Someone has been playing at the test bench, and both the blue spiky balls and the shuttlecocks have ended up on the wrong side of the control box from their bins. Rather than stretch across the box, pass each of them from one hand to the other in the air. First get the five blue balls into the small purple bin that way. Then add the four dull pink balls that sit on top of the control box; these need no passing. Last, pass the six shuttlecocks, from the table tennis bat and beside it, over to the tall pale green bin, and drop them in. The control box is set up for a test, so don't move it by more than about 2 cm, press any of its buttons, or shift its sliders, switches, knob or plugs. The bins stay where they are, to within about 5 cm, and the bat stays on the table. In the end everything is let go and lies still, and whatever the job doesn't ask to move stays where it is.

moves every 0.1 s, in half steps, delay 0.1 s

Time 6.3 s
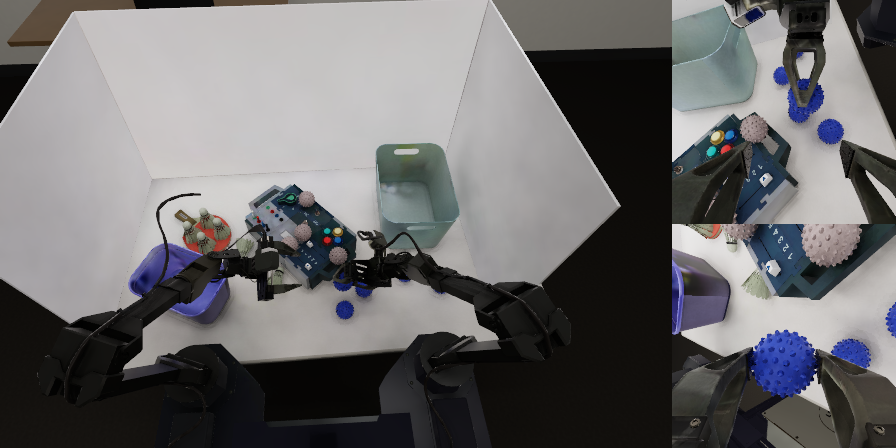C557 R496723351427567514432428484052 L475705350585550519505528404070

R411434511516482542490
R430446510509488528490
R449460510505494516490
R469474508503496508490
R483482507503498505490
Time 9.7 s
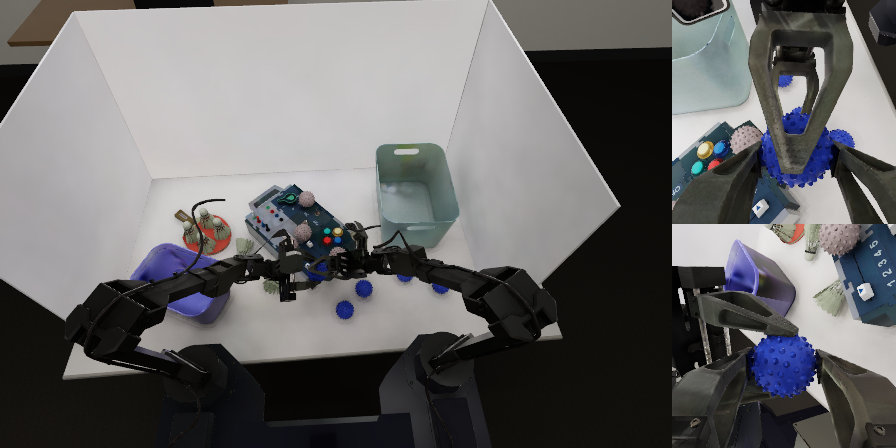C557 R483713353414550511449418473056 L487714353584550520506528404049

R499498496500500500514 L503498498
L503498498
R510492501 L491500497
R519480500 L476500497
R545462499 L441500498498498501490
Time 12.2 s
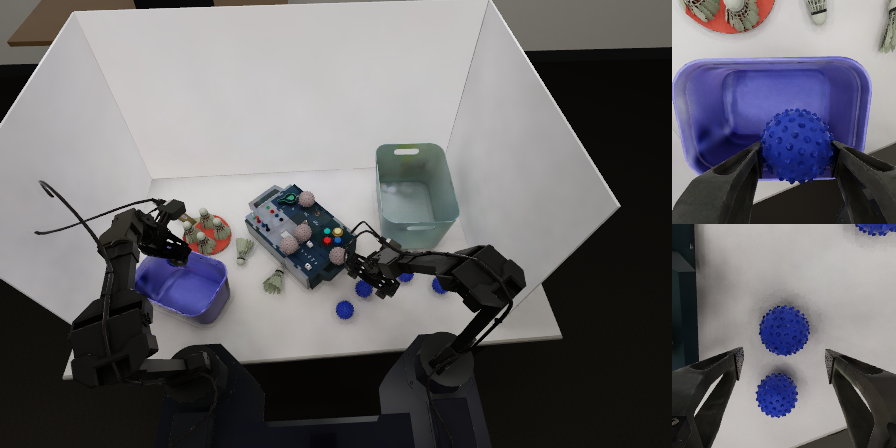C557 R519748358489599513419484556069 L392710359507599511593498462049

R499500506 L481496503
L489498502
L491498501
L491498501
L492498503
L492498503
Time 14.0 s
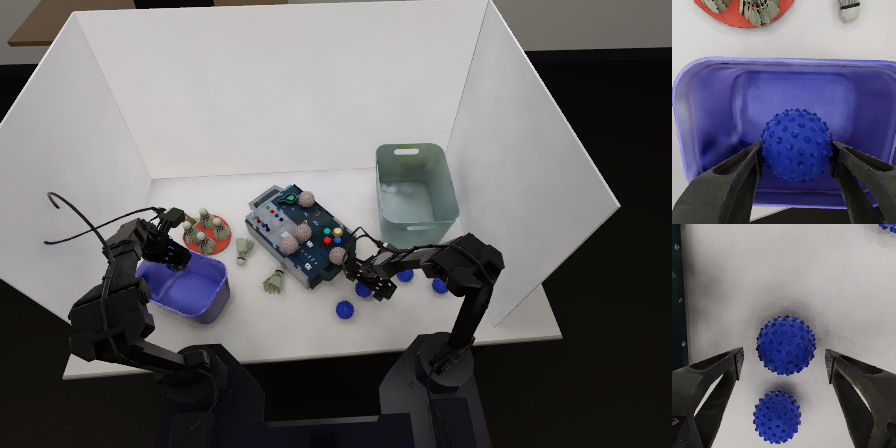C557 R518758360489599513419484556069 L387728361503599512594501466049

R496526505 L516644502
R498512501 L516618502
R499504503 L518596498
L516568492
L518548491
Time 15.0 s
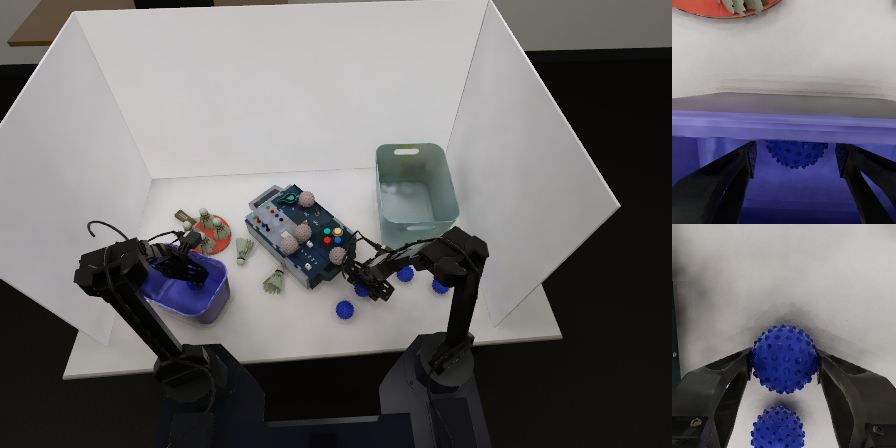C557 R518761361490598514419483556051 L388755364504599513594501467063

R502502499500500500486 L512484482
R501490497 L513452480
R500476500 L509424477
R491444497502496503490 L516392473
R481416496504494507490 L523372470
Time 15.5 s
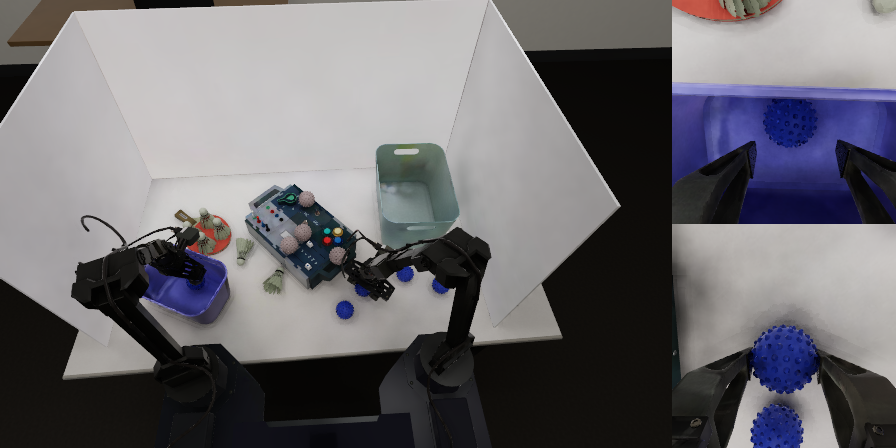C557 R518758360490599514419484556051 L389743362505599512594500466063

R463398491513480520490 L551370471503508498508
R450390490519466533490 L577378475508516494508
R446392483522462541490 L598408478519532485500
R445396479521464543490 L603432478524542479500
R445400479521466543490 L606456475527548475500
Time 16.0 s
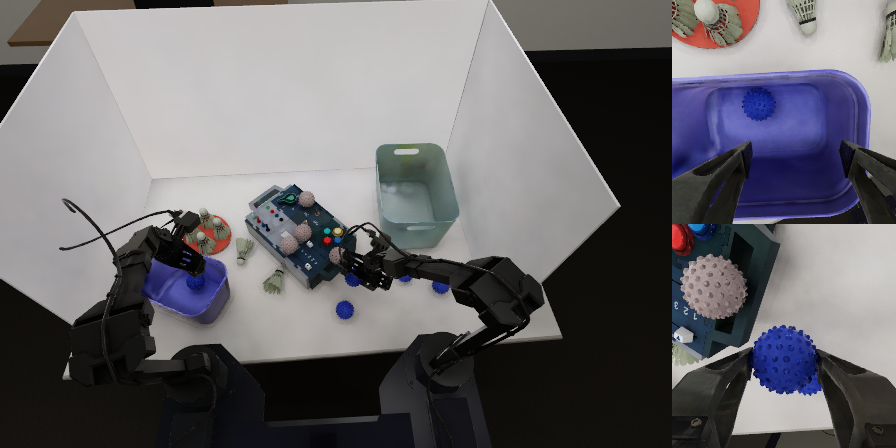C557 R506735359463590522414458528051 L403718359513597522588499452070

R445400481520466544490 L612468477527548472500
R441402479520466544490 L618480475527550472500
R438402479518466546490 L618484475527548472500
R434406479518464546490 L619488474527548472500
R427408481518464546490 L618488475526548471500
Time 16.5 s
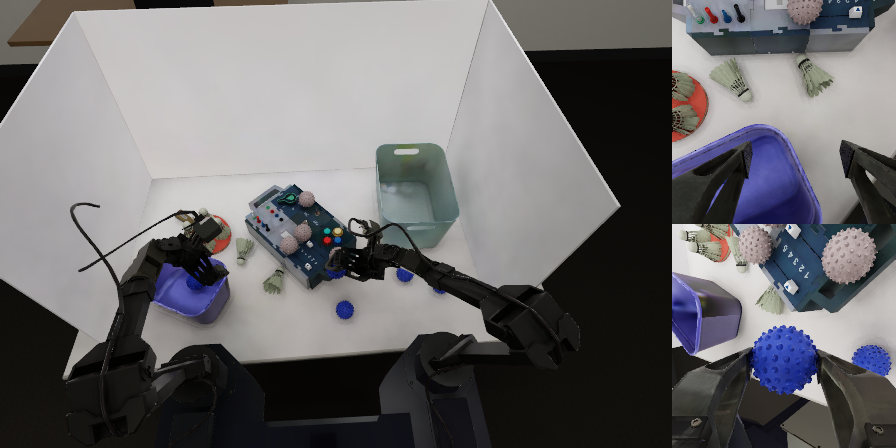C557 R493714354430569518429430492051 L426710356540585535563502422070

R435452488517470539490 L616488476525548472500
R442496493516476535490 L617488473525548472500
R466526496505486523490 L617488473525550472500
R487536494496496512490 L615490474526550473500
R498522497496500505490 L613492475525548472500
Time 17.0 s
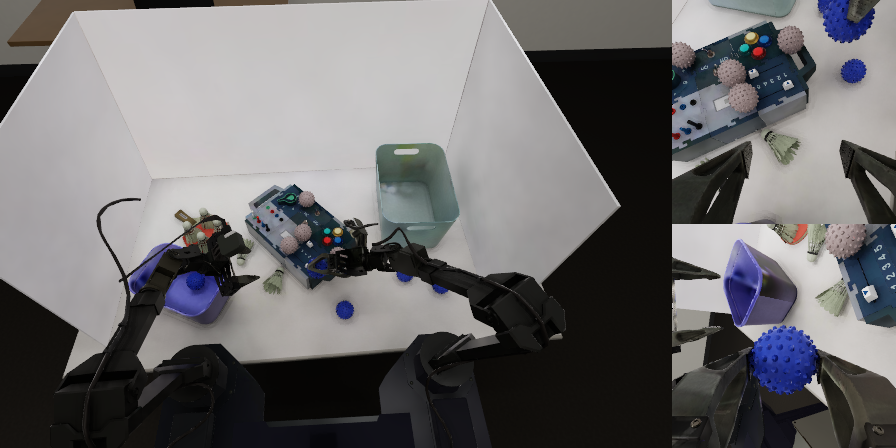C557 R482711353415551511448419472051 L450704353568566533530516406070

R502512499 L614498473523548473500
R503506498 L605502478516538477500
R503504498 L599508480509530482500
R502504496 L574514485502518489500
R502504496 L551516490498510494500
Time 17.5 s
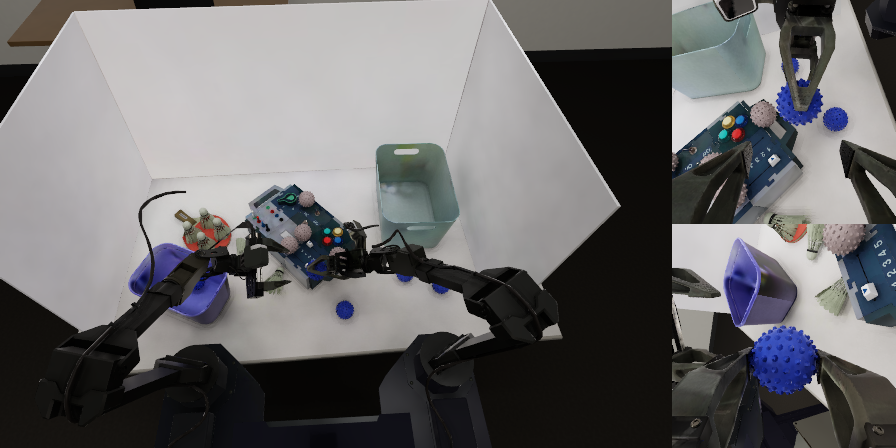C557 R482712353415551511448419473051 L472703350583551521506529405070

R501502497 L527512494497504495500
L516506495
L508504494
L507504493
L507504493
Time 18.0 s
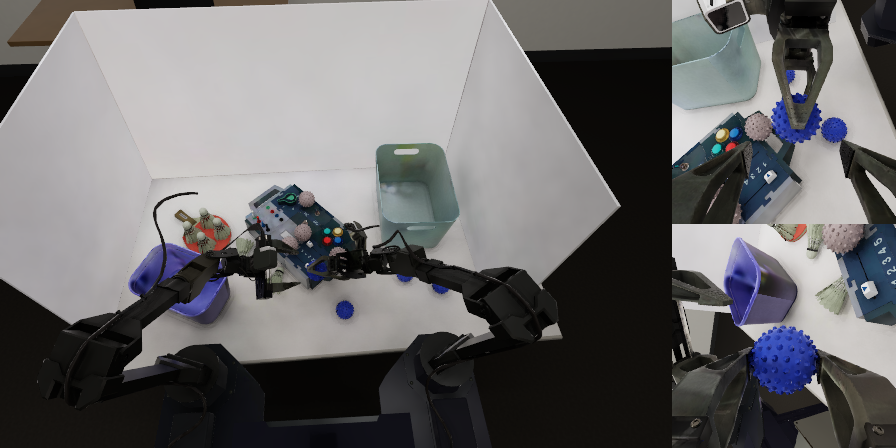C557 R482713352414551510449418473051 L474704351584550521506529405070

L504502492
L503502493
L502502496
L501502497
hold
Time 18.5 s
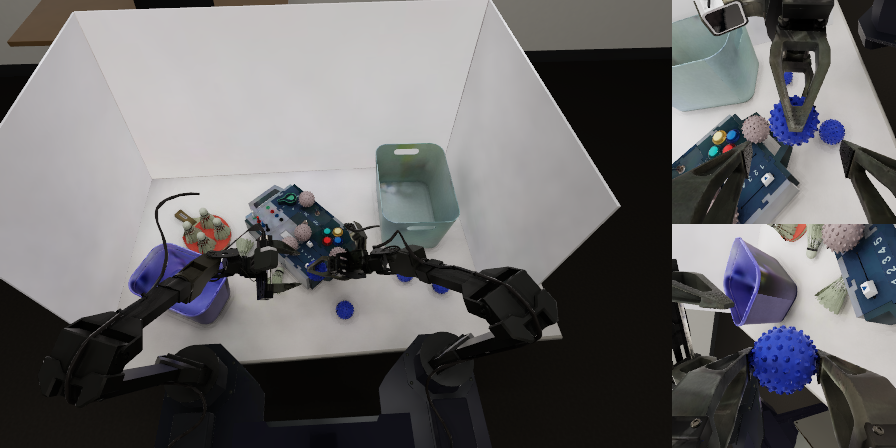C557 R482713352414551510449418473051 L475704350585549519506528404070

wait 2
L506506501
L514510503
L530522506
L545532511
L549532513
L547528517
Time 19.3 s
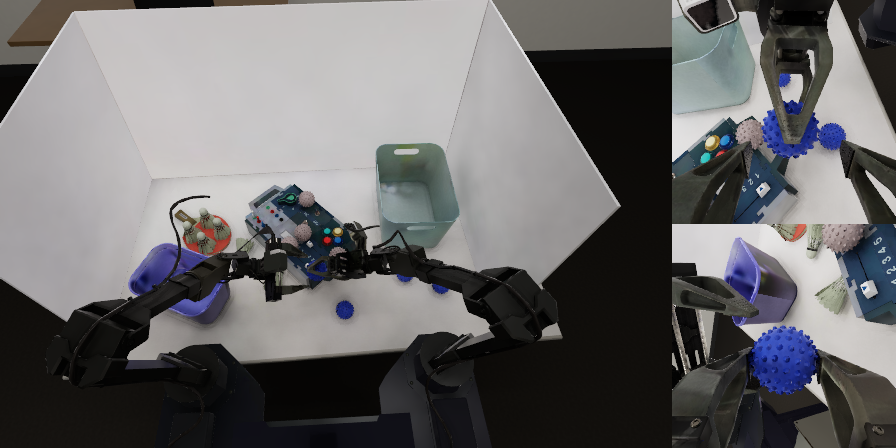C557 R482713352414551510449418473051 L482710350585550518505528404070

L534518516
L525510512
L514502510
L507498507
L504494507
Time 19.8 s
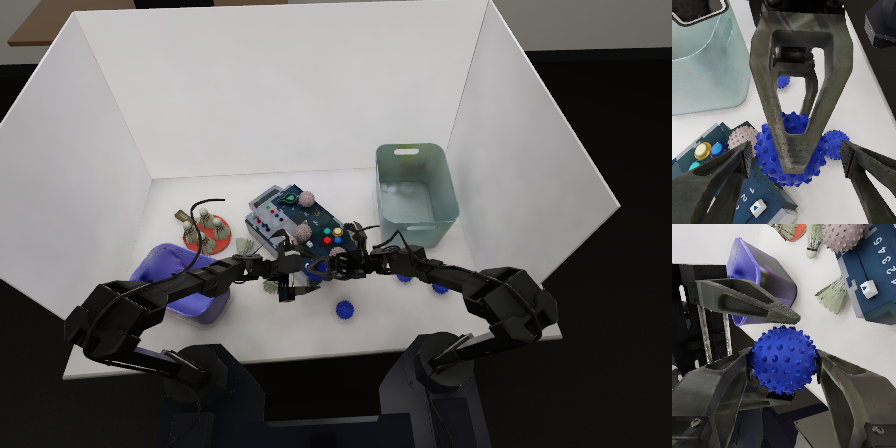C557 R482713352414551510449418473051 L486714352585550519505527404070

L503492505
L503494505503500501466
L506494506503500501466
L505496504503500501479
L504496499502500499488
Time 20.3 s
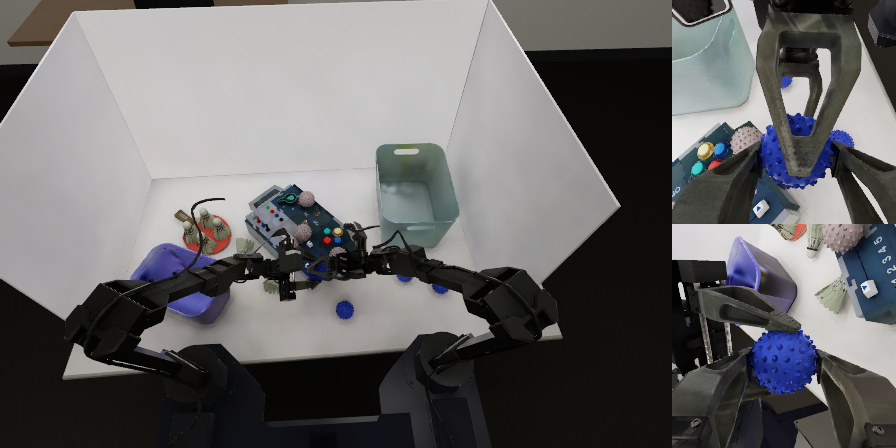C557 R482713352414551510449419473051 L487714353584550520506528404050

R502500499500500500520 L504498499499500498488
R503498501498502501520 L504496499502500499488
R503498501498502501515 L502498499
hold
R512492497 L487498502
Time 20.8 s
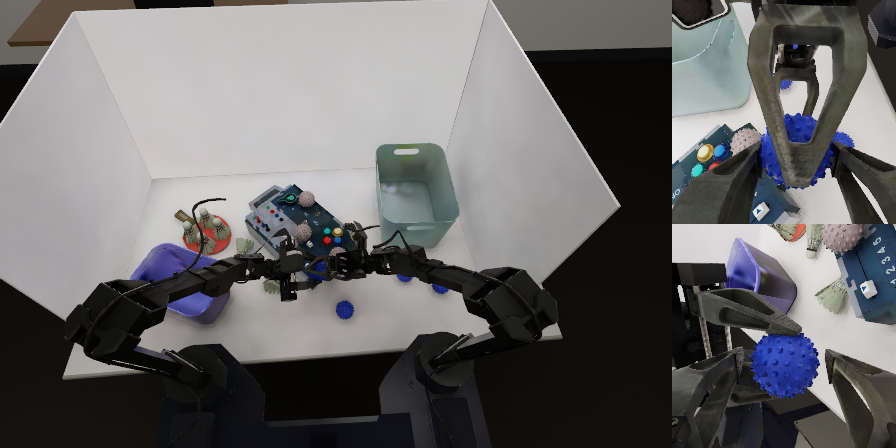C557 R482713352414551511449418474069 L487713353584550520506528404050

R524486496 L474498500
R555478497 L438502498498498501490
R582476494 L407508494
R616492502493510486500 L379514494483480511490
R639514507486520471500 L365518488473464518490
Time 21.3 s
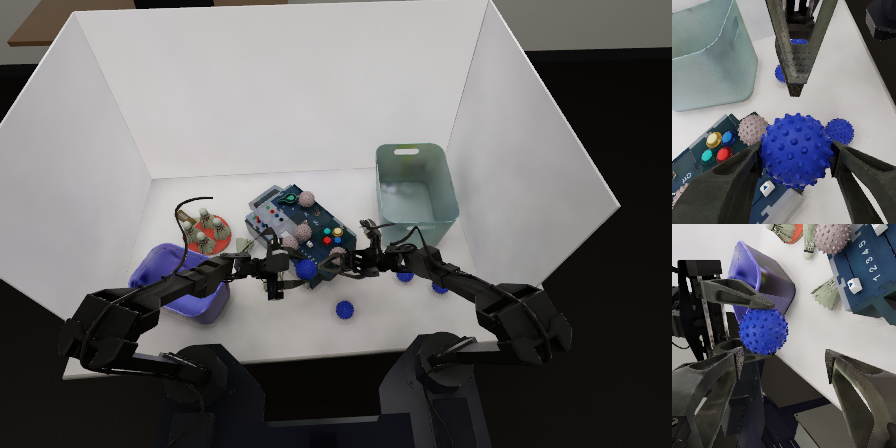C557 R496709352415552512447418477069 L474712353583551522509527404050

R648534513481528460500 L364520487468454524490
R649548514476532453500 L369522486466452528490
R647558516474532453500 L370524485466452528490
R645560519475534452500 L370526485466452528490
R644558525475534452500 L370526485463450527490
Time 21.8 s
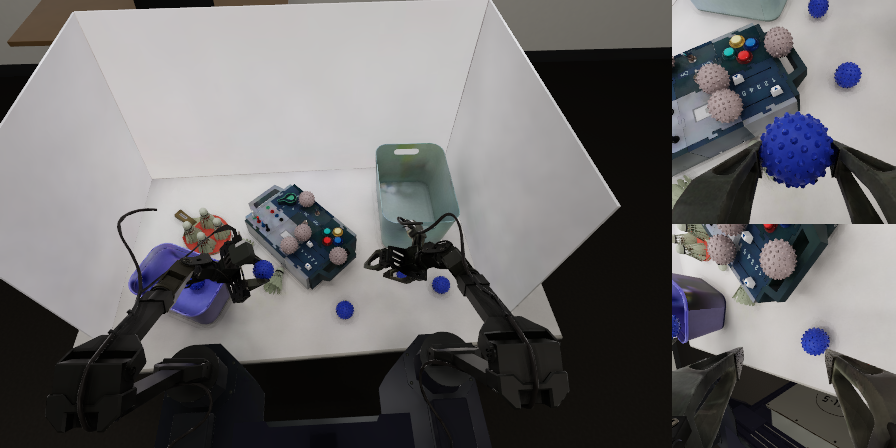C557 R528719355441579517421439509069 L445714352562571534541507409050

R644558529475534452500 L371524487464450529490
R646558533474536450500 L369518491467450529490
R646558533474536450500 L367514495468450528490
R642564530477534451500 L367514495467450527490
R641568532477534451500 L369514493466450528490
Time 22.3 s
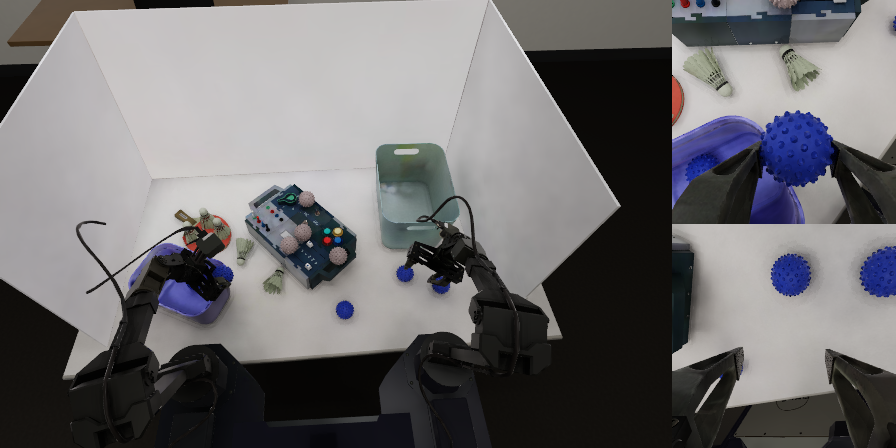C557 R559733359478597509413476544069 L418718349532590530573497432050

R618568530482526459500 L370514492466450528490
R597568527488518467500 L370514492466450528490
R561554520494508480500 L376514493472460523490
R533542517499504491500 L383512493476468518490
R516520513 L412510494486480512490
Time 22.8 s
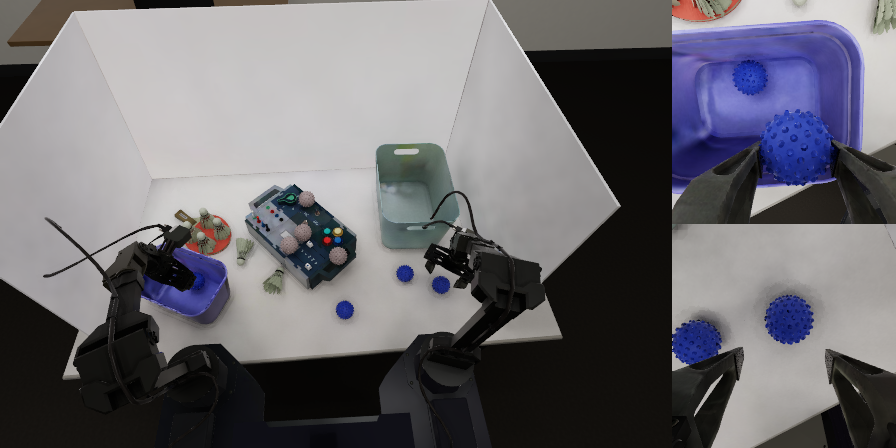C557 R577747362499600499418500557069 L392721348508599514592498461050

R509506513 L437506496493488507490
R508500512 L466502499498494504490
R507498510 L480502499
R507498510 L488500501
R507496510 L490500499
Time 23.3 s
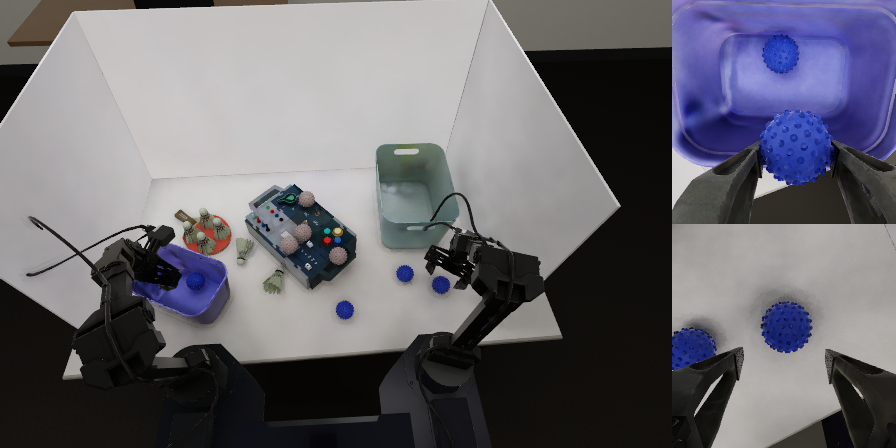C557 R577749362499600499418500557069 L385722347505599512594499465050

R506498508 L490500499
R503498505 L490500499
L493500500
L496500501
hold
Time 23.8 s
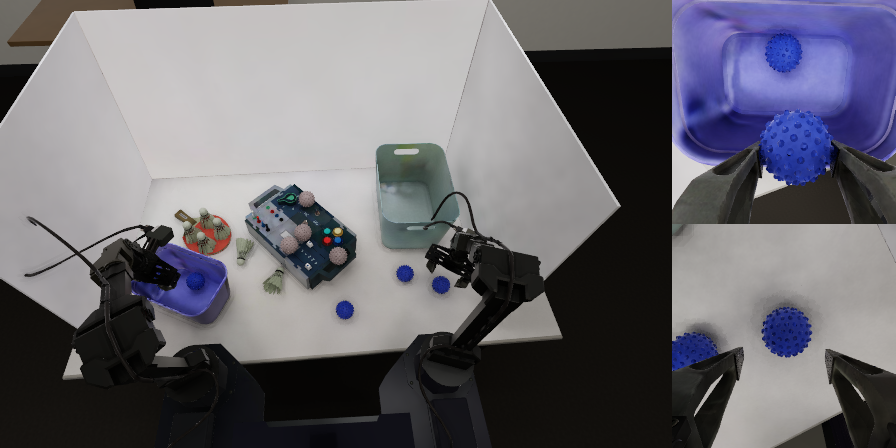C557 R578748363499600500418500557069 L384722347505599512594499466050

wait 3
R500508500 L500512500
R500516500 L501524502
R503538501 L503558505
R503554498 L510588501497502499490
R502558496 L514616503
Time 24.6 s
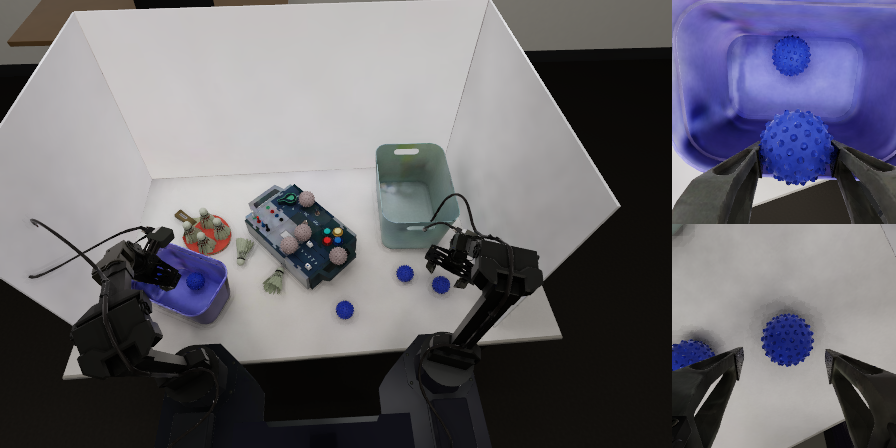C557 R579753365500600501418499558069 L382729349503599513594501467050

R499554491 L518632505
R497542488 L518618502
R496534483 L516596499
R496520483 L516566495
R496512483 L516548492
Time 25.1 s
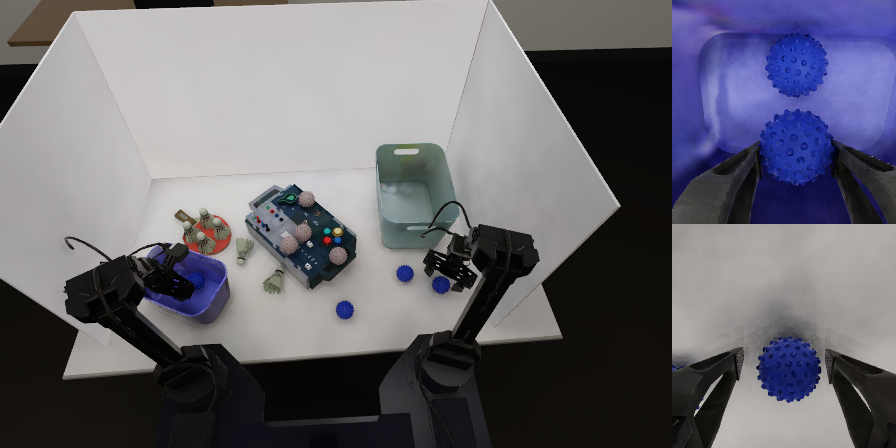C557 R579761366500600502419499558069 L383752351503599512594501466050

R495506484 L516528492498502497515
R495504484 L515516490498502497515
R493506483496500501467 L514510488498502497510
R495508484496500501467 L514506488
R495506489497498499479 L513494487
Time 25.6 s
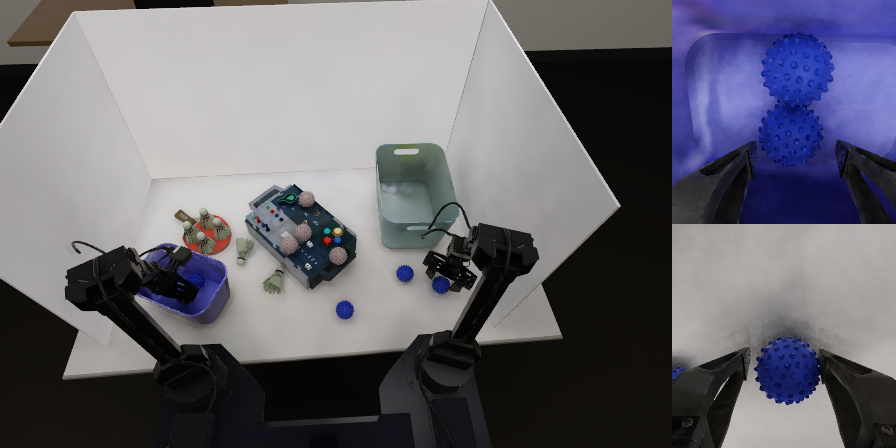C557 R579762365500600501419499558051 L384755352504599513594501465062

R496506491497500499486 L513482487
R496506491498500501486 L511448483
R496506491498500501486 L508424480
R496494491 L516392477
R495480489 L523374477
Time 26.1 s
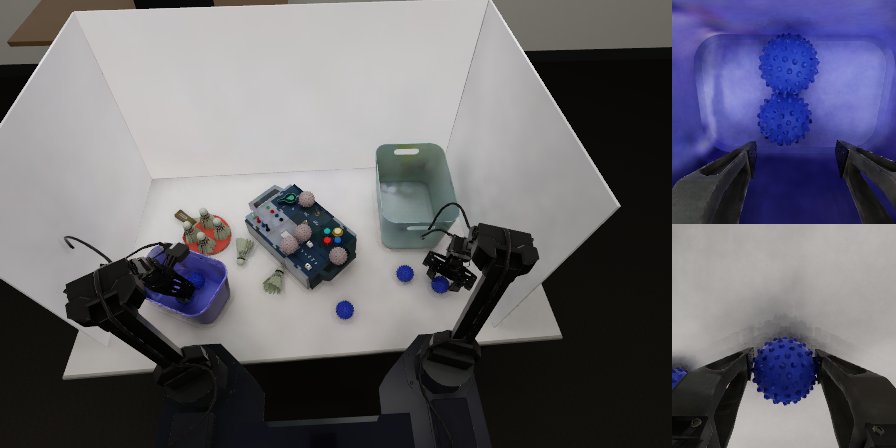C557 R579762365500600502419499558051 L385743349505599512594500465062

R475452488499498503490 L554372484503506498508
R454428492502496503490 L582382486508516494508
R412416491511484517490 L601408493517532486505
R377418488518472531490 L608430496526542478500
R357426484525468541490 L610452497528546474500
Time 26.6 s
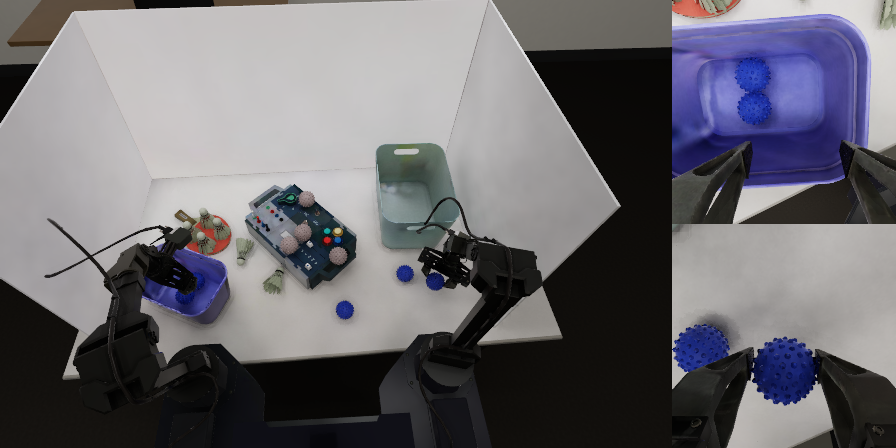C557 R567748363491599505414489550051 L400718348513597522587499450070

R349432482527466544490 L618468494527546472500
R345436480525466546490 L623480493527546472500
R343438479525466548490 L624484492529548471500
R343440479525466548490 L624486492526548471500
R345440480525466548490 L624486492526548471500
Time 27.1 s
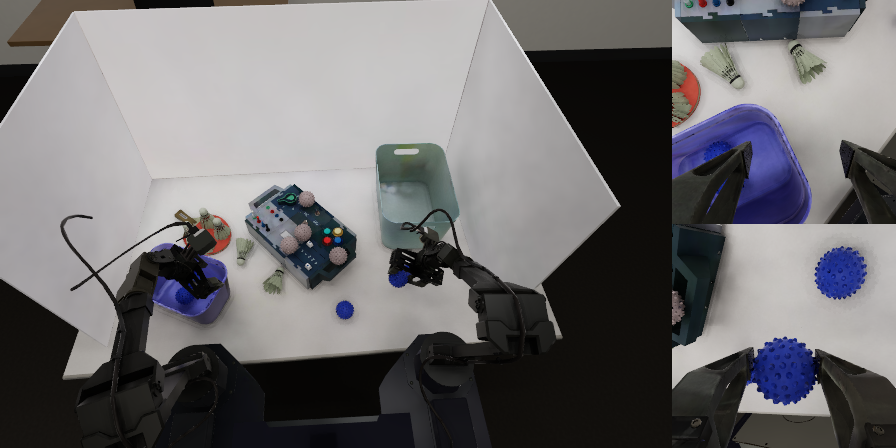C557 R534734359455587518415452519051 L424711349540585535562502422070

R344440478525464548490 L623484493526548471500
R344438478525464548490 L622486492526548471500
R346438477525464548490 L622486492526548471500
R346440477522464548490 L620490490525546472500
R365446484517474539490 L619494488522546471500
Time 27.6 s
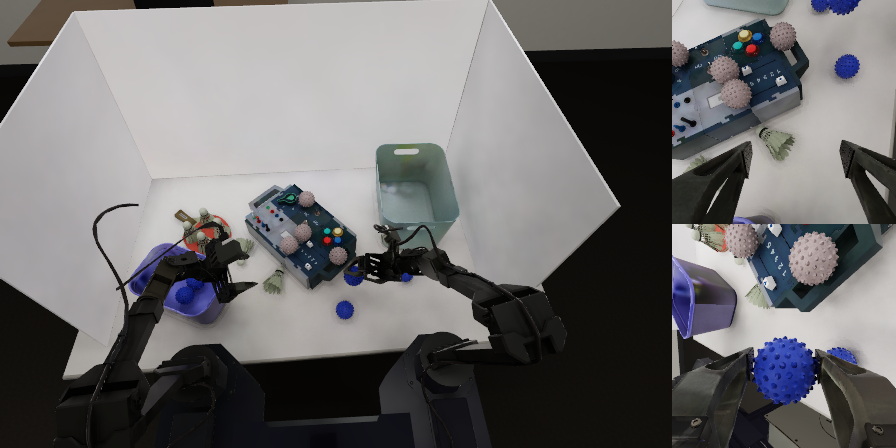C557 R501722354423562515436425483051 L450705350568566533529517406070

R381448490513482530490 L618496489521546474500
R413458495508490519490 L609500490516538477500
R438468498504494509490 L599502494511528481500
R466480503502498506490 L574504499504516488500
R481486503 L553508501500508493500
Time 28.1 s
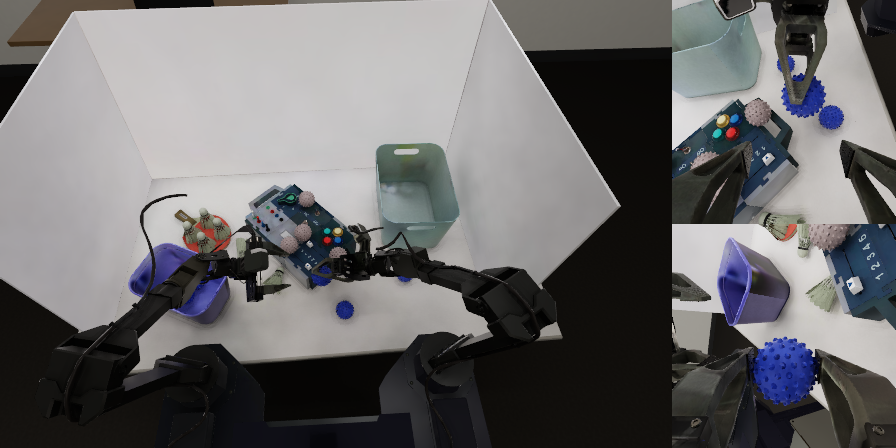C557 R484715352415552511447419475051 L471705349583551521506529405070

R488490503 L529506500
R489492502 L515502497
R489490502 L508500494
R493492500 L507500496
R494494499 L507500496
